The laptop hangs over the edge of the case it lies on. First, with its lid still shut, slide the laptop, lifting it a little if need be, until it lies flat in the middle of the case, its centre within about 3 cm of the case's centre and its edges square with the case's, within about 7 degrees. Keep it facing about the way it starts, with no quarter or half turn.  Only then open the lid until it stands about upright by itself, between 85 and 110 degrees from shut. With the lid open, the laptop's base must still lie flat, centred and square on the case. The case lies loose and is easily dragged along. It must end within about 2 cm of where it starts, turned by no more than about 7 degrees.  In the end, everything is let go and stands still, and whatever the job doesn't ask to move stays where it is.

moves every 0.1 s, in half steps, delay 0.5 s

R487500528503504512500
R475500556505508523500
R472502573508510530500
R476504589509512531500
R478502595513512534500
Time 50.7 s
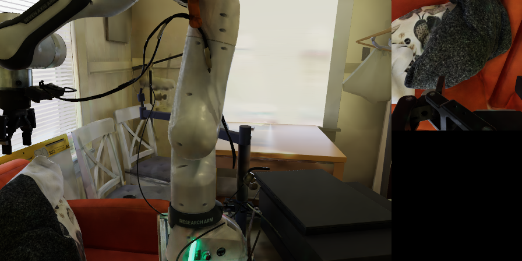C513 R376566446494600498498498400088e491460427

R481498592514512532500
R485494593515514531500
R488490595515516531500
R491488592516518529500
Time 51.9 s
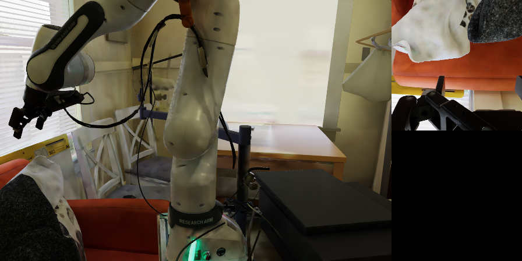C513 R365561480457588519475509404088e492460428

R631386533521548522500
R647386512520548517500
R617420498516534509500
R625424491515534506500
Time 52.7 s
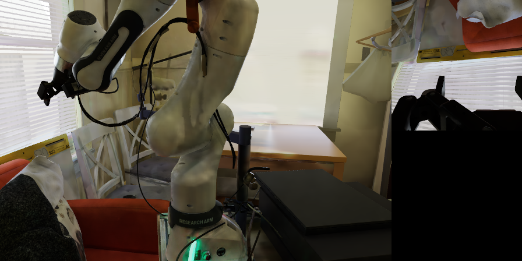C513 R382537504453570554437516424088e506461414

R621446472503526502500
R593466473500520503500
R587472471497516500500
R588474470496514499500
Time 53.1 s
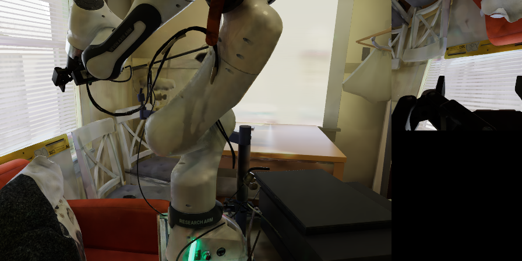C513 R398525504461566565425519437088e519467401

R594470469494512498500
R578476470494508498500
R582476468492506497500
R585478467490504497500
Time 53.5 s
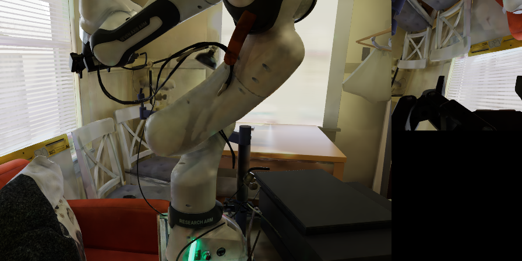C513 R414516503470563571417519448088e531476390

R593476466487504498500
R578478470488502499500
R578476470488502499500
R581476470486500499500
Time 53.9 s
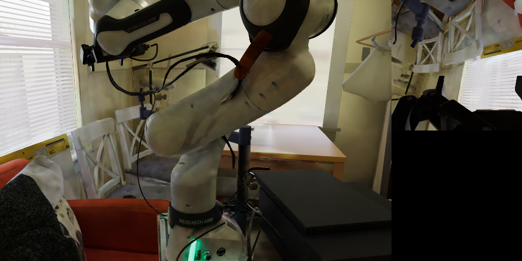C513 R425510500476564573413518455088e538483385

R588474467484500498500
R574476472486498499500
R575476470483496500500
R579480468480496500500
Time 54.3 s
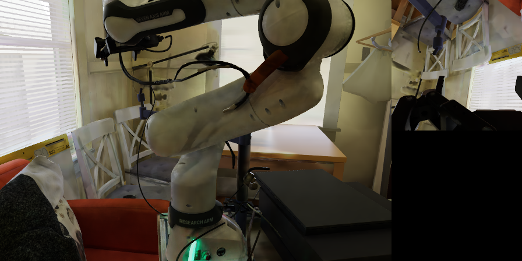C513 R437507497480568571411517458088e544491381

R587480469478496499500
R571484473482494502500
R574486472480494500500
R580490471477492501500
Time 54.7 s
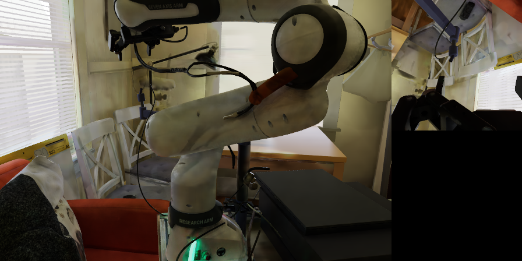C513 R449503495482572567410515460088e549498379

R588492470474492501500e526532509
R575490475479492502500
R576494476478492504500
R579500476475490504500
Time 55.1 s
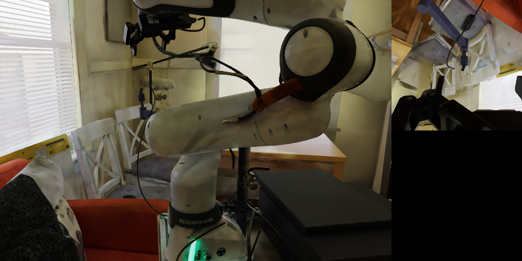C513 R462500491482578561409511459088e553504378

R586504476472490505500
R571502480475490504500
R573506481474490506500
R577512482472490505500e500498500
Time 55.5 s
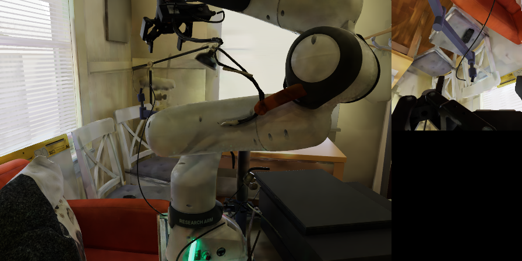C513 R473499489482583553410507458088e555507378

R586516483469490505500e497494500
R574514487474492506500
R577518489472492505500
R579524490469492505500
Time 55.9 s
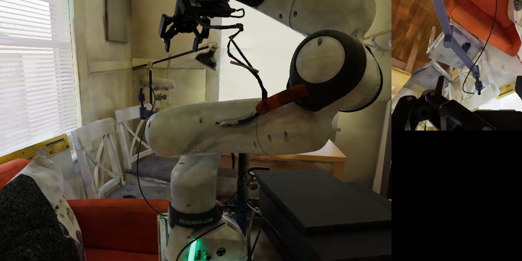C513 R485500487480588543410501456088e557510379

R585532492467492505500
R571526497470494503500
R572530500470494503500
R574536504468494499500
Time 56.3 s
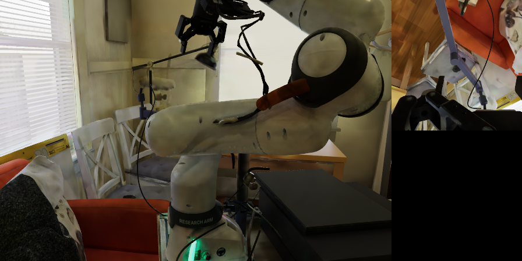C513 R497503485476592530412493453088e558511380

R581542507466494500500e489456522
R572536510471496499500e490456520
R574540514471496496500
R578546514469498495500
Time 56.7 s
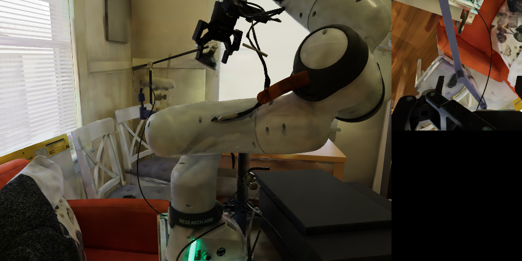C513 R508508484472595517414483453088e559511382

R584554516465496494500
R571544514471496496500
R568546519469496495500
R568550522470498493500
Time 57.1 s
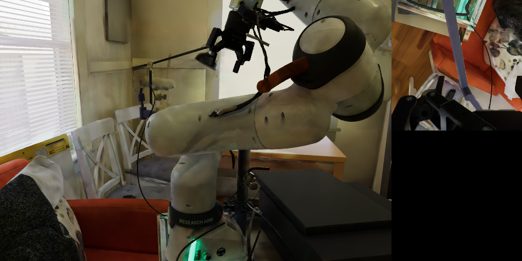C513 R518515485469595500416472454088e560508385

R573558525466498493500
R562548523471496492500
R561550524471496492500
R563552526470498491500
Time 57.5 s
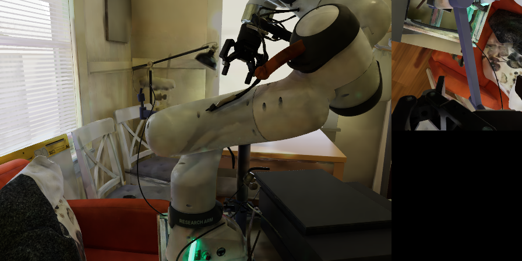C513 R528523486468594486416465458088e560505389

R567558526468498489500
R560548523473498490500
R559550525474498489500
R562552527473500486500
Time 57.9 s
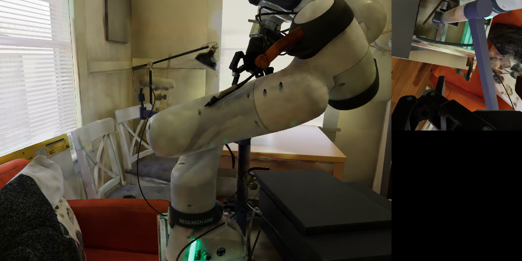C513 R535532489469591474416461463088e561502396

R566560528472500485500e490462579
R559550525475500487500e489464571
R559550525476498485500
R561552529477498481500
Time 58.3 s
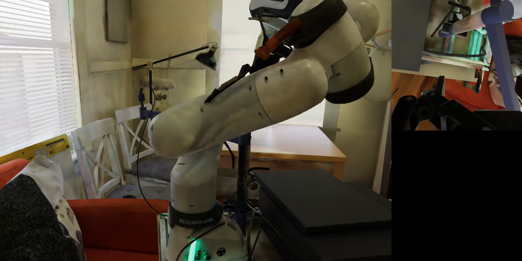C513 R542541492471588463415459468088e562499403

R565560532476500478500
R556550528480500480500
R557552531481498479500
R557554534483498476500
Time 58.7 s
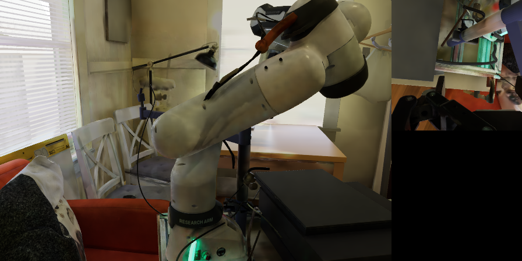C513 R548551495474584453413459474088e563497412

R562562537483500473500
R553550533486500475500
R553554536487500473500
R554558539489500470500
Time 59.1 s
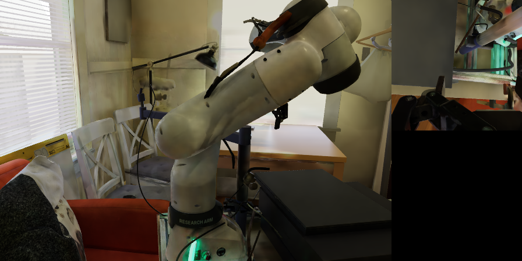C513 R556562499480581444409463479088e563496422

R557562541490500466500
R549554538492500470500
R544546534494500471500
R538538532495500472500
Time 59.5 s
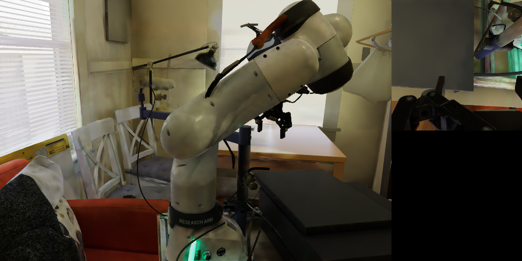C513 R562571503489577437407470480088e563498432

R536532528496500475500e484496543
R533528526499500477500
R531522522500500480500
R530514519498500482500
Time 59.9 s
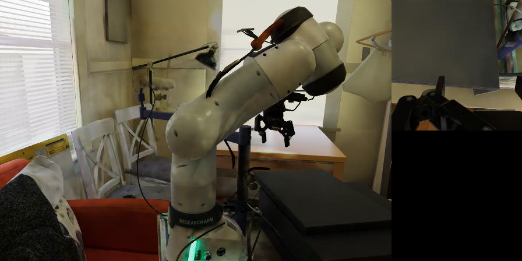C513 R567580506498575434404480480088e563499439

R529510518500500483500
R526510519500500483500
R524510518500500483500
R524510518500500483500
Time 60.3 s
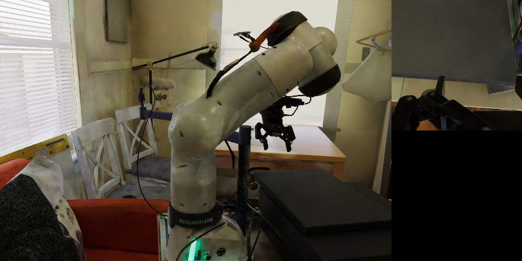C513 R570586509505573432403487479088e562501444

R521506515501500486500
R519502514501500488500
R516498512501502491500
R516498512501502491500
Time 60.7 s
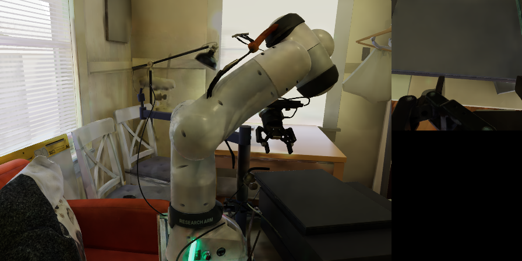C513 R572588510509573432403492478088e562501446

R516498512501502491500
R515498511501502491500
R511496508500500493500
R508496506
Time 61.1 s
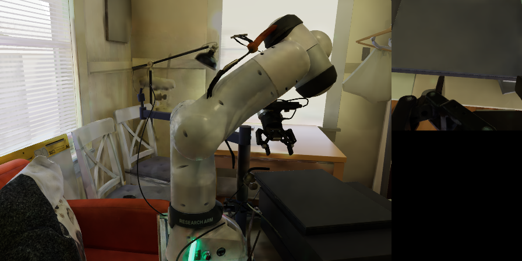C513 R573590511511572431403494478088e562502448

R505496504
R503496500
hold
hold
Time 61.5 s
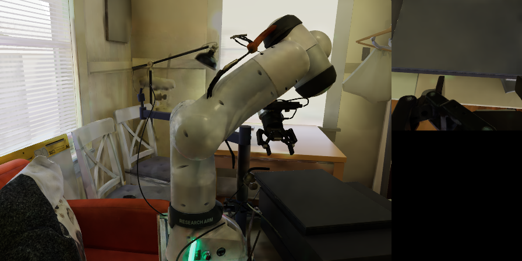C513 R574590512513572432402497479088e561502449

hold
R498504499
hold
hold
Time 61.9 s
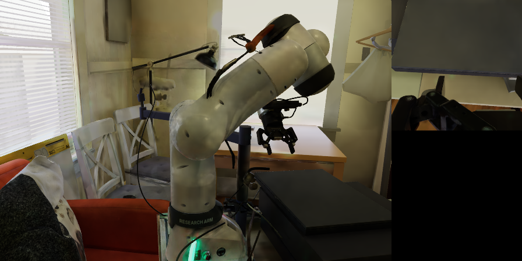C513 R575589513514571431402498478088e561501449

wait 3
R511524508497492500500
R526546516493482500500
R538564522490474497500
R541576529487470498500
R529588521486478499500
R519594511483488500500
R512596501483496500500
R512590484481500499500
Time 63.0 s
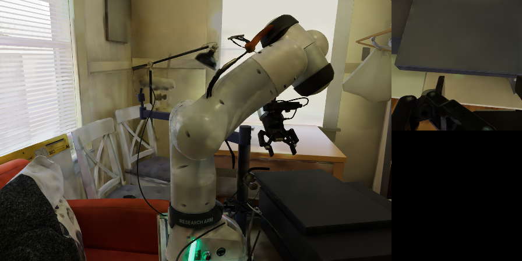C513 R579593513520570431404500472088e561503452

R511584471482500497500
R513558455484502496500
R513536445484502496500
R510508448486502495500
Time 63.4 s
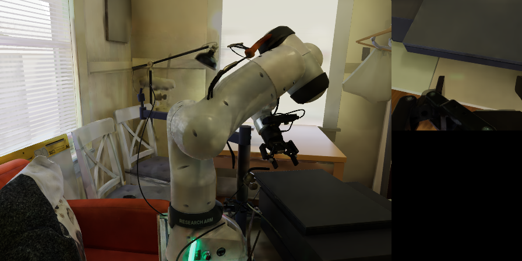C513 R582606514528563428407500463088e561509458

R507488453489502495500
R500468466492502494500
R500452473492500494500
R499422477486500492500
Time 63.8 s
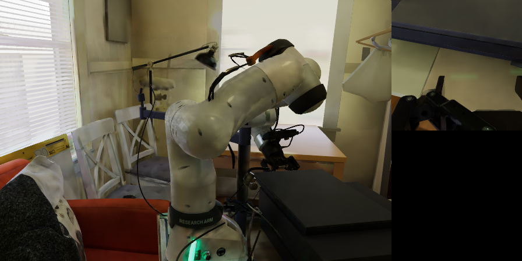C513 R583616509529558424407498463088e562515461

R498398479480500490500
R496414482483500493500
R494428484485500494500
R494432484486500495500
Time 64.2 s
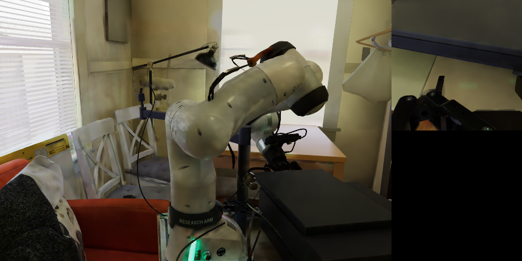C513 R585617505529554421407497464088e563516460

R494432484486500495500
R494432484485500497500
R494432484485500497500
R494438484488500496500
